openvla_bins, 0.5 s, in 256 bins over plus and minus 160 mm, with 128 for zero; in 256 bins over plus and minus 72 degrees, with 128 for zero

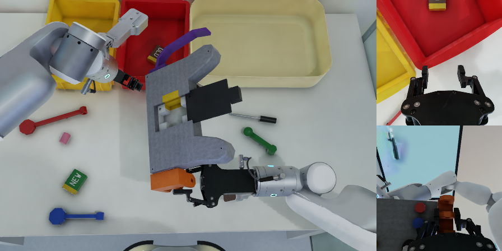R -12 105 669, -99 0 -15, 4 95 -30, 24. L -142 -105 849, 16 4 99, 87 47 -16, 47. Camera 857, 3 -37 -93

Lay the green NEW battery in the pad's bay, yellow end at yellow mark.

128 128 128 128 128 128 0 80 218 101 110 118 131 175
